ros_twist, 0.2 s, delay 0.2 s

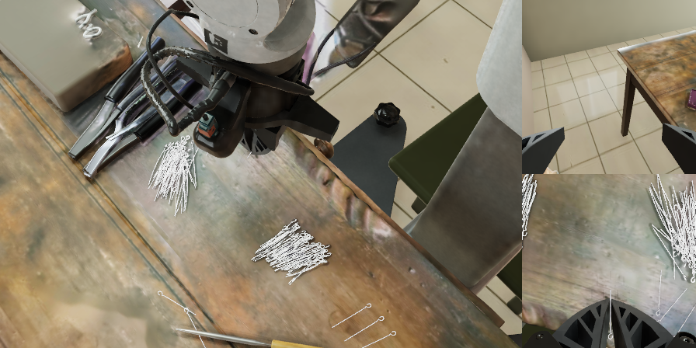R 158 -191 28, 1 -2 -100, 33 -94 2, 1. L 254 423 289, 76 -30 -58, -37 -93 -1, 90. Camera 356 36 538, -30 -34 -89, -75 66 0

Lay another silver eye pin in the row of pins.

right_twist: {linear: {x: 0.010, y: 0.105, z: 0.005}, angular: {x: 0.00, y: 0.00, z: -0.32}}
right_gripper: {position: 0.000}
left_twist: {linear: {x: 0.000, y: 0.000, z: 0.000}, angular: {x: 0.00, y: 0.00, z: 0.00}}
left_gripper: {position: 0.090}
